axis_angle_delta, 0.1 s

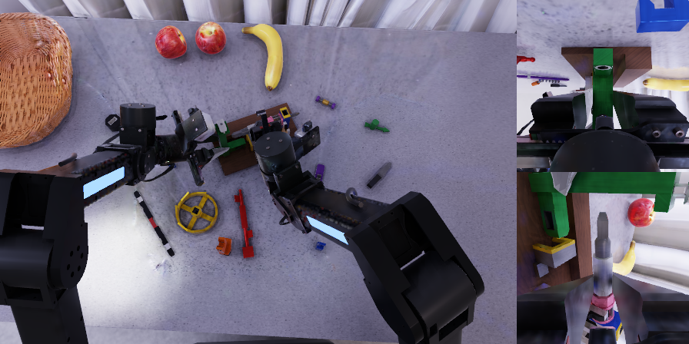R 499 -20 86, 85 18 -50, 47 16 87, 18. L 474 67 60, 29 -82 -50, 94 33 1, 26. Camera 156 -5 766, 34 -1 -94, -3 -100 0

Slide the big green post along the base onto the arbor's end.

right position: 0.0 0.0 0.0; rotation: -0.39 -0.86 0.34 0.1; gripper: 0.3
left position: 0.2 -0.5 -0.6; rotation: -0.68 0.17 0.72 0.5; gripper: 1.2
